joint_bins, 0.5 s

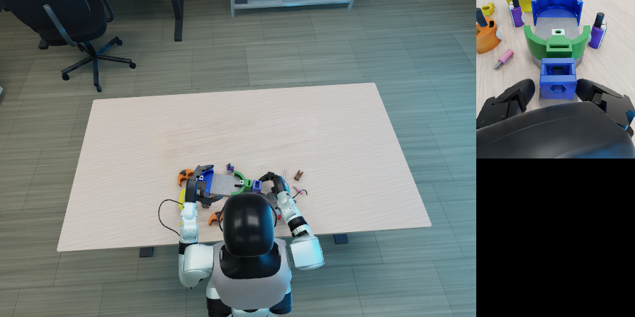R joints -22 -17 16 13 -8 20 -9, 317 -65 49, 16 86 -49, 98 -18 1, 46, tips -13 54 128, -13 109 126, -47 42 56. L joints -6 16 8 -34 -2 20 -6, 276 103 224, 29 -96 -5, 88 25 40, 94, tips 19 25 124, 20 135 130, 46 40 54. Camera -112 27 1105, 47 -1 -88, -5 -100 -2

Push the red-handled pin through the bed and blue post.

125 101 142 136 106 96 131 139 128 128 128 128 128 128 128 128 128 128 128 128 128 128 128 128 255 128 128 128 128 128 128 128 128 128
